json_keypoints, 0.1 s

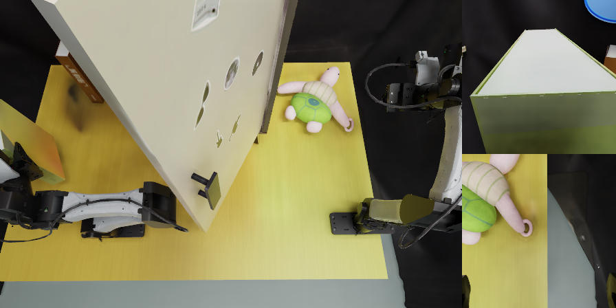R 278 -440 306, 48 2 -88, 1 -100 -2, 98. L 148 577 298, 91 41 -2, 42 -91 3, 37. Camera -154 16 1014, 37 0 -93, -1 -100 -1
{"right": {"points": [219.8, -442.4, 411.2, 277.2, -380.7, 307.4, 278.0, -498.8, 304.8]}, "left": {"points": [39.1, 527.5, 299.8, 160.2, 551.2, 298.8, 136.4, 603.4, 296.9]}}

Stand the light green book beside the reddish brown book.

{"right": {"points": [219.7, -442.3, 411.3, 277.1, -380.6, 307.4, 277.8, -498.7, 304.8]}, "left": {"points": [39.1, 527.5, 300.9, 152.5, 568.1, 299.7, 144.2, 586.3, 299.4]}}
